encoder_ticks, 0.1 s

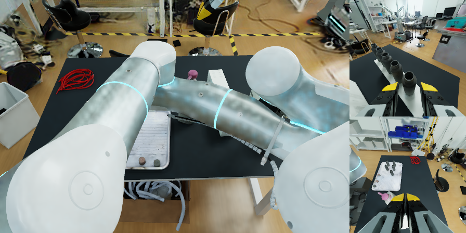R joints -137 65 3 98 -11 31 11, 825 -58 401, -1 57 -82, 100 2 1, 0. L joints 139 -19 -46 113 -32 172 15, 633 -338 171, 47 -52 -72, -75 -66 -1, 46. Camera 125 32 757, 63 -1 -78, -1 -100 1
491,2790,2084,3158,1921,2401,2175,0,3629,1832,1523,3335,1682,4002,2217,46

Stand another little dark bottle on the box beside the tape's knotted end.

491,2790,2084,3158,1921,2401,2175,0,3676,1922,1519,3467,1667,4016,2136,47
